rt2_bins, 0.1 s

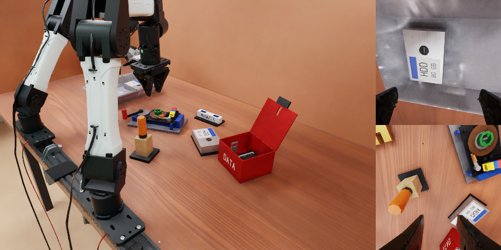R 287 -55 196, 4 3 -100, 100 9 4, 38. L 469 373 123, 16 6 -99, -99 -1 -16, 86. Camera -183 -695 521, 60 62 -50, 72 -70 0

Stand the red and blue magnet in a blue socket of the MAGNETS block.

0 135 131 128 130 128 114 153 128 128 128 128 128 128 12
